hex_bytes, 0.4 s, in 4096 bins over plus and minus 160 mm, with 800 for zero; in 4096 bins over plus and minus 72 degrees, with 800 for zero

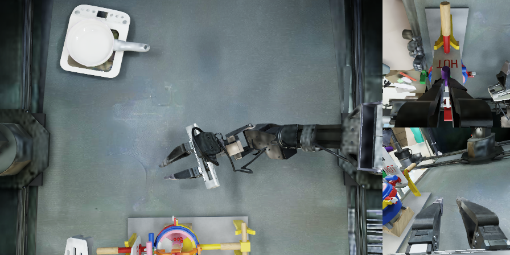R -56 768 -53, -93 13 -35, -32 24 92, 22. L -147 653 -225, 51 86 -1, 0 1 100, 3. Camera 849, 0 100 7, 100 0 0

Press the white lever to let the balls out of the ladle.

800800800800800800AB08057FA802800800800F65
